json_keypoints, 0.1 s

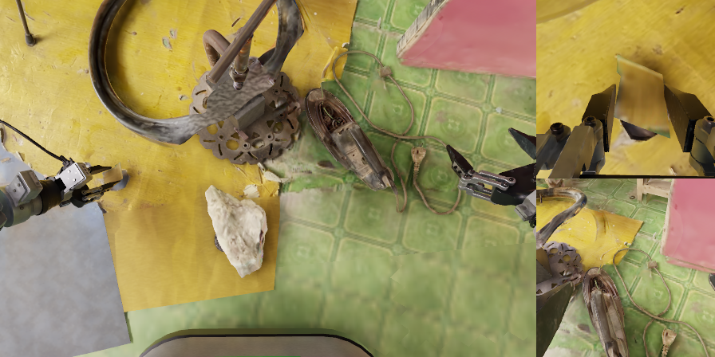R 415 -336 374, 77 21 -60, 26 -97 0, 101. L 394 347 36, 33 -48 -81, -83 -56 0, 38. Camera 298 3 909, 10 -3 -99, 0 -100 3
{"right": {"points": [322.4, -361.1, 446.3, 399.5, -277.3, 374.8, 430.8, -394.6, 374.2]}, "left": {"points": [353.8, 404.7, 133.0, 369.6, 330.3, 35.7, 417.6, 363.0, 35.9]}}

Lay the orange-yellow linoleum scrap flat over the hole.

{"left": {"points": [353.0, 404.8, 126.8, 372.9, 333.2, 29.6, 412.4, 360.2, 29.5]}}
